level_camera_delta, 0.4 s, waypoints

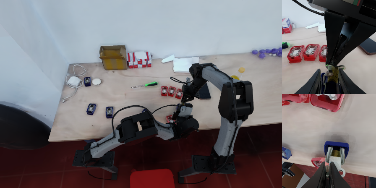R 246 772 436, -37 90 -22, 92 32 -24, 8. L 234 774 400, 19 19 96, 98 3 -20, 27. Camera 849, -1 85 53, 100 1 0

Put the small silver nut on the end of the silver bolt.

R500499499500500500492 L500500500490491449500
